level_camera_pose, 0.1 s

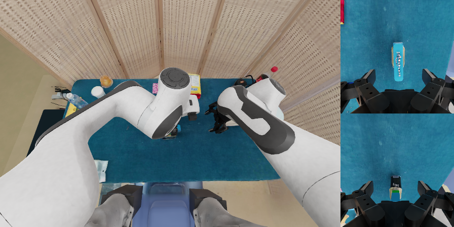R 201 646 213, -40 91 -5, 12 0 -99, 83. L 12 579 190, 0 100 0, 11 0 -99, 85. Camera 853, 1 93 37, 100 -1 0
R550661303460591495512500401083 L503645298500600500511500401085

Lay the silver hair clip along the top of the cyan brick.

done
